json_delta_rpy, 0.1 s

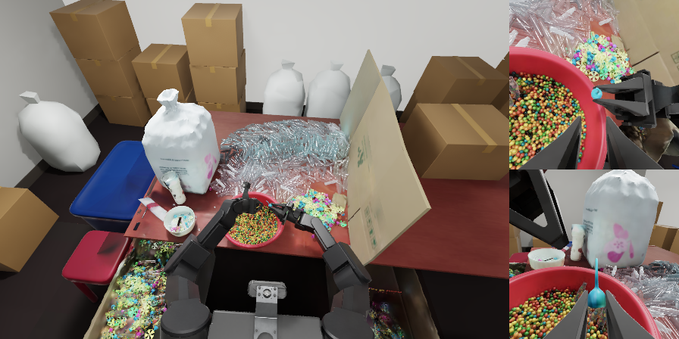R 578 -24 217, 42 91 6, 90 -42 11, 16. L 552 37 264, 48 -66 -57, -42 -75 51, 23. Camera -87 17 1206, 67 4 -74, 6 -100 0

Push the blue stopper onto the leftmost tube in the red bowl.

{"right": {"position": {"x": -0.3, "y": -0.1, "z": -0.1}, "grip": 0.01}, "left": {"position": {"x": 1.4, "y": -1.7, "z": -3.3}, "grip": 0.24}}
